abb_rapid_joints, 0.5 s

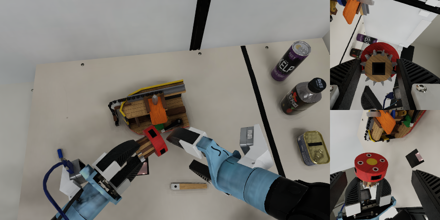R joints 32 51 -48 17 42 70, 216 -91 245, 53 57 -63, -45 -43 -78, 92. L joints -56 67 -17 -11 -39 -97, 233 12 215, 68 -73 -9, 25 11 96, 48. Camera 121 -39 710, 38 -4 -92, -11 -99 0
T_ROB_R: MoveAbsJ [31.5,50.9,-47.8,17.3,42.3,69.5], vmax, fine, tool0;
T_ROB_R: g_MoveTo 92.3;
T_ROB_L: MoveAbsJ [-55.7,66.8,-17.5,-10.5,-38.8,-97.3], vmax, fine, tool0;
T_ROB_L: g_MoveTo 47.8;

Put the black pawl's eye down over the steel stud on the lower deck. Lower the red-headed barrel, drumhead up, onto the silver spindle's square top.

T_ROB_R: MoveAbsJ [31.4,54.7,-52.0,21.0,42.4,74.9], vmax, fine, tool0;
T_ROB_R: g_MoveTo 92.9;
T_ROB_L: MoveAbsJ [-55.9,66.1,-18.3,-11.7,-38.5,-96.2], vmax, fine, tool0;
T_ROB_L: g_MoveTo 4.0;
